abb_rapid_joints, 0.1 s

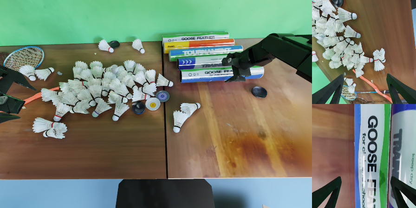R joints -62 32 71 -42 12 54 -13, 698 -286 65, 29 35 -89, 94 8 34, 81. L joints 54 -85 -51 121 46 -71 -53, 392 359 289, 29 -5 -96, -90 33 -29, 71. Torso joints 60. Base. Camera 221 24 562, 52 4 -85, 2 -100 -3
T_ROB_R: MoveAbsJ [-61.5,31.9,71.3,-41.9,12.0,54.3,-12.5], vmax, fine, tool0;
T_ROB_R: g_MoveTo 81.5;
T_ROB_L: MoveAbsJ [53.6,-85.3,-51.1,121.4,46.0,-70.6,-52.6], vmax, fine, tool0;
T_ROB_L: g_MoveTo 71.4;
Set_torso [60.0];
Set_base [0.0,0.0,0.0];

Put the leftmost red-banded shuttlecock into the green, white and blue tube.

T_ROB_R: MoveAbsJ [-63.3,36.4,69.2,-48.7,9.4,57.8,-9.5], vmax, fine, tool0;
T_ROB_R: g_MoveTo 83.1;
T_ROB_L: g_MoveTo 72.8;
